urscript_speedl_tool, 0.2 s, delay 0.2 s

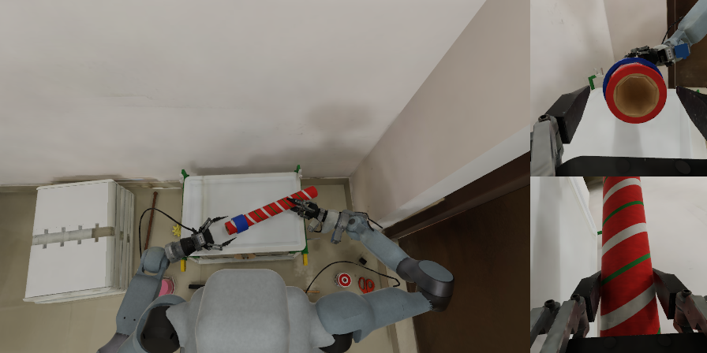R 112 1164 354, -93 -4 36, 10 -98 18, 50. L -110 1119 242, 91 -2 41, 41 16 -90, 84. Camera 1568, 1 93 37, 100 -2 0

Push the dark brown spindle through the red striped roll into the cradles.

speedl(in_tool([0.000, 0.000, 0.000, 0.00, 0.00, 0.00]), a=5) # right
rq_move(233) # right
speedl(in_tool([0.034, 0.003, -0.145, 0.00, 0.00, 0.00]), a=5) # left
rq_move(41) # left
